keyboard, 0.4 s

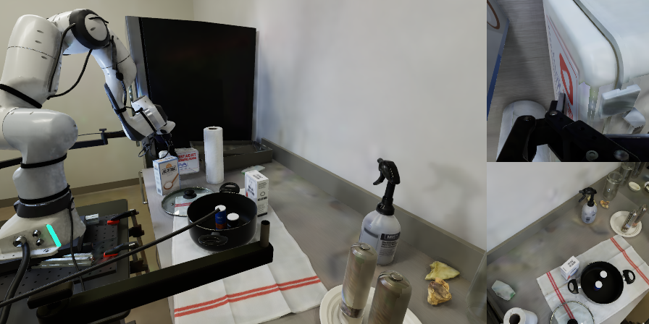R -351 437 1208, 32 89 32, -40 -17 90, 83. Camera 564, 0 36 93, 100 0 0

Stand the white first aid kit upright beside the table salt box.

> a1 f11 w2 x40
